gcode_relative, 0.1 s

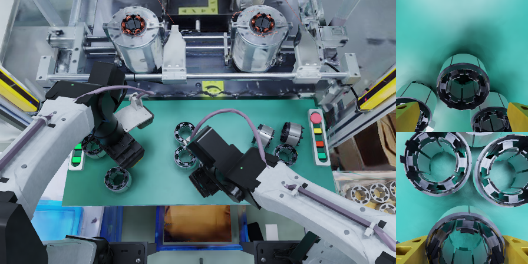R 200 -26 55, 24 21 -95, 62 -79 -1, 59. L 258 191 81, 1 0 -100, -70 -71 0, 76. Camera 52 6 722, 35 0 -94, -1 -100 0

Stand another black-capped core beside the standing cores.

T1 G91 G1 X1.2 Y1.1 Z-1.0 A-0.2 B-0.9 C-0.8 S17.3
T2 G91 G1 X0.0 Y0.0 Z0.0 A0.0 B0.0 C0.0 S75.8
